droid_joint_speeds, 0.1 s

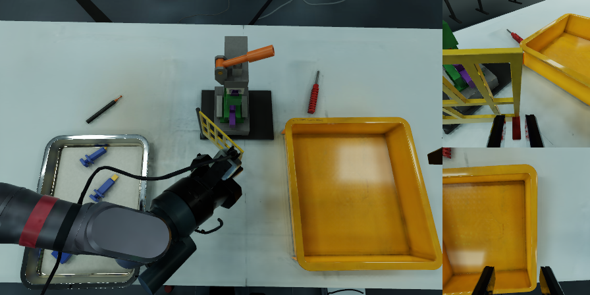R joints -10 -50 -21 -125 -53 109 -72, 249 -394 204, 6 -4 -100, -3 -100 4, 48. L joints -54 45 -98 -111 -47 53 -9, 253 -12 89, 62 -61 -49, -70 -71 0, 21. Camera 139 14 612, 29 0 -96, 1 -100 1

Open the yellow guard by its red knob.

[0.00, 0.00, 0.00, 0.00, 0.00, 0.00, 0.00, 0.00, -0.02, 0.01, 0.01, -0.04, 0.01, 0.02, 0.02, 0.55]
